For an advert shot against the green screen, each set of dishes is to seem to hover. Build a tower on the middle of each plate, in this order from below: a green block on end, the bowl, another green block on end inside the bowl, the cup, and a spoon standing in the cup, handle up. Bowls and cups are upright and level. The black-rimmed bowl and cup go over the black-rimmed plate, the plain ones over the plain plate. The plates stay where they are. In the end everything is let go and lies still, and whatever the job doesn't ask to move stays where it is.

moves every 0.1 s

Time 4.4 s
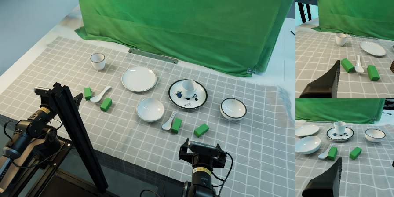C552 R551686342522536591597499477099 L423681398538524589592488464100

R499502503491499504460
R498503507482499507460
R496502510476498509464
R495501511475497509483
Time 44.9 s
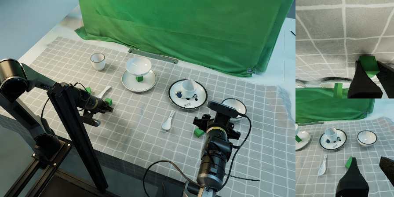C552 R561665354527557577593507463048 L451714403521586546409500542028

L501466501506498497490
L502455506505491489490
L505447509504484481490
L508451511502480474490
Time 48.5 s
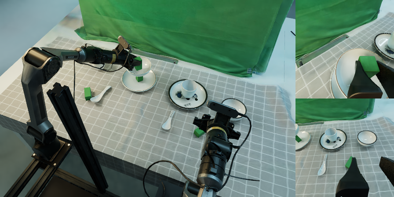C552 R561665354527557577593507463048 L492683449576551540547501412028

L501494501
L501494501
L501495500
L502496500
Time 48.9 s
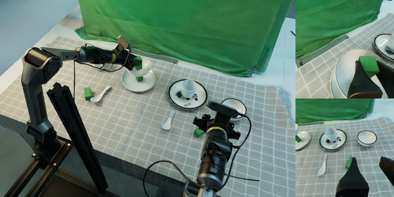C552 R561665354527557577593507463048 L492683449576551541547500412028

L501496500
L500496500
L501496500
L501497500
L500497501
L500497501
L500497500
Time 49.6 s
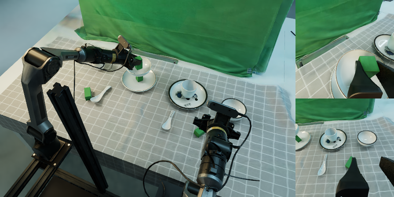C552 R561665354527557577593507463048 L493682449576550541547500412028

hold
hold
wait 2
L501503501
L501506501
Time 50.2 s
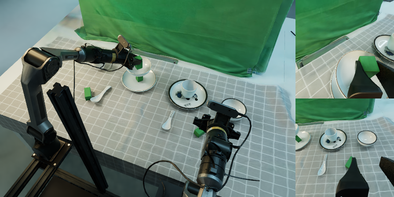C552 R561665354527557577593507463048 L493681449576550541547501412029

L501510501
L501515501
L501518500
L500518499
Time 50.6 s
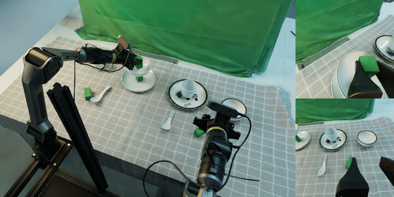C552 R561665354527557577593507463048 L493682450577548542547502412029

L500516498497500501490
L500515497497500501490
L500513497497500501490
L500512497
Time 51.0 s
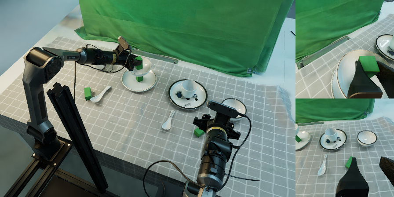C552 R561665354527557577593507463048 L493684450577548542547502412029

L500512497
L500511497
L500511497
L501509498
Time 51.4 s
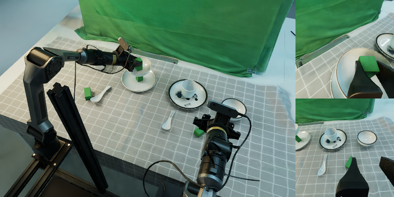C552 R561665354527557577593507463048 L493685450576549542547501412029

L501506498
L501502499
hold
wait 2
L500500500500500500521
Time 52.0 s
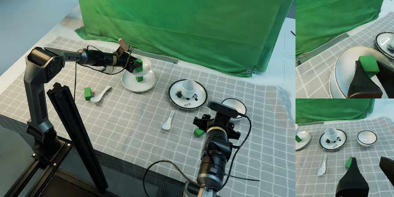C552 R561665354527557577593507463048 L493686449576550541547500412029

L500500500500500500521
L500500500500501500517
hold
hold
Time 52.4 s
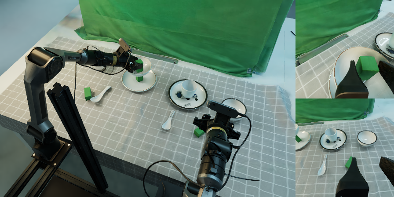C552 R561665354527557577593507463048 L493686449577550540547500412048

hold
hold
hold
hold
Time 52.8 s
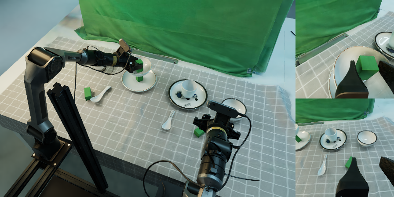C552 R561665354527557577593507463048 L493687449577550540546500411048

hold
hold
L495495499
L490490497
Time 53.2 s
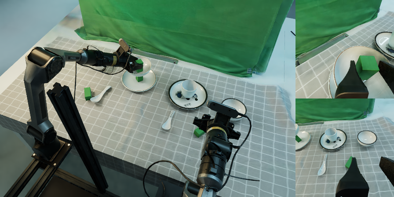C552 R561665354527557577593507463048 L493686449577550540546500411048

L483482492
L478474487500499500500
L499474474501496501500
L521478463502494502500
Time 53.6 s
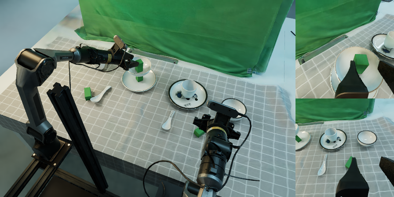C552 R561665354527557577593507463048 L489680446576550541547500412048

L545491462502492504500
L557501467501489505500
L562507473499486505500
L563511475498485506500
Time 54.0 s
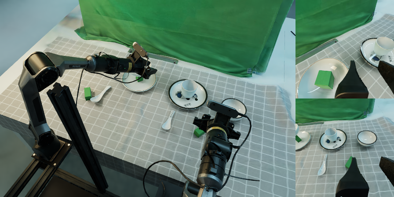C552 R561665354527557577593507463048 L511678431570553548554505416048

L562513476496483506500
L562514475496482507500
L557513476494483506500
L552513476493484504500
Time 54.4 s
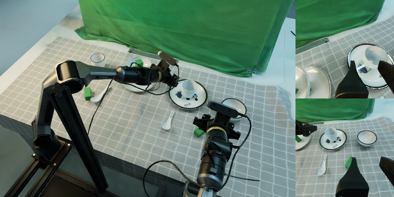C552 R561665354527557577593507463048 L534682423558558557568504427048

L538511481493487503500
L528510485493489502500
L519507489495492502500
L515505491496494502500
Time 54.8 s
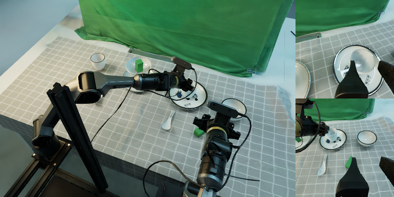C552 R561665354527557577593507463048 L546685418551562560576499435048

L507504494497496502500
L501503496498498502500
L498502498
L497501498
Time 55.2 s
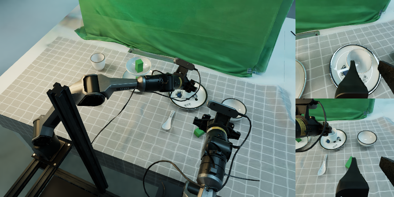C552 R561665354527557577593507463048 L547685417550563559578498437048

L497501498
L497501498
L498501498
L499500498
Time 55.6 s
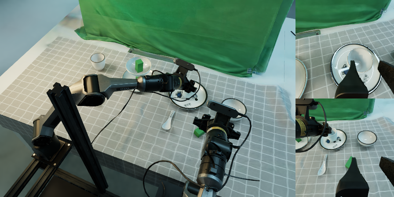C552 R561665354527557577593507463048 L547686417549564560578499437048

hold
hold
hold
hold
L501501503500500500540
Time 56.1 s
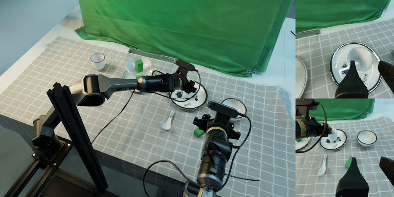C552 R561665354527557577593507463048 L547686417548564559578500437056

L501503505501500500540
L502508506501500500535
L503514508500499500516
L507520511501500499506
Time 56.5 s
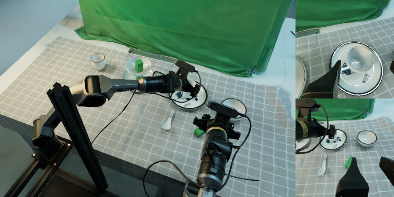C552 R561665354527557577593507463048 L547689417548565559578500437098

L509523514
L511524516
L511524517
L510519515
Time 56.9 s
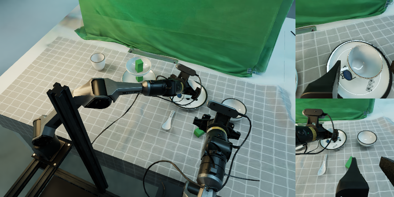C552 R561665354527557577593507463048 L550697420548565559577501437099

L509515512
L507510510
L506507509
L504504507
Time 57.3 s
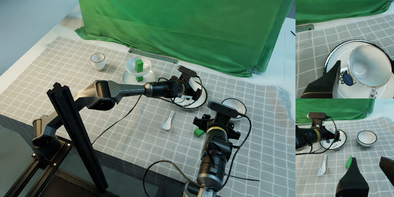C552 R561665354527557577593507463048 L552701423548564560578500437099

L502502505
L502501504
L502500504
L501500504
L501500504
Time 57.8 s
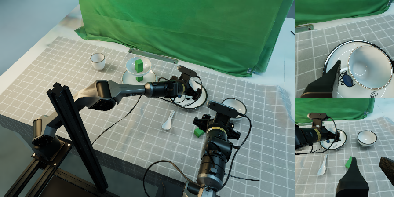C552 R561665354527557577593507463048 L552701423549564559578500437099

L501501504
L500501503
hold
hold
